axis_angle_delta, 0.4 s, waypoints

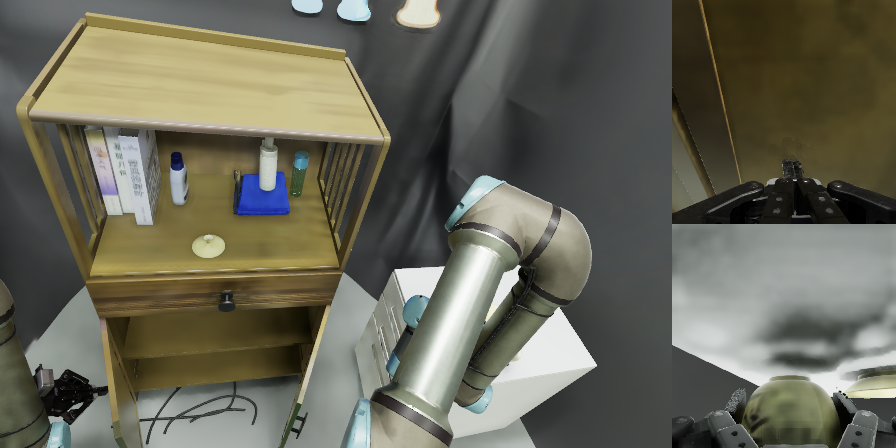R 341 -681 -106, -15 -88 -45, 98 -17 0, 73. L 438 292 -324, 28 -76 -59, -94 -35 1, 0. Camera -2 2 711, 67 -28 -68, -19 -96 20

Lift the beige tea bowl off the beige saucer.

right position: -0.1 0.1 -0.6; rotation: 0.39 0.92 -0.05 0.2; gripper: 3.2
left position: 0.0 0.0 0.0; gripper: 0.0
